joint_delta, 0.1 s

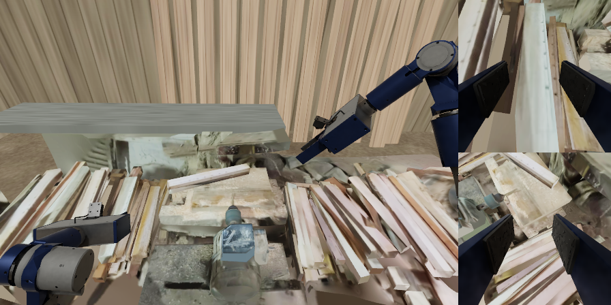R joints -19 70 74 -78 62 113 -27, 598 -204 188, 29 49 -82, 87 -50 1, 42. L joints -90 -110 135 -142 52 102 -12, 520 318 22, 79 11 -60, 13 -99 0, 58. Torso joints 323. Base. Camera 108 0 494, 85 0 -53, 0 -100 1

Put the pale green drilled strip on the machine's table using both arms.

R500500500500500500500499 L507502500500500491496501 B500500500
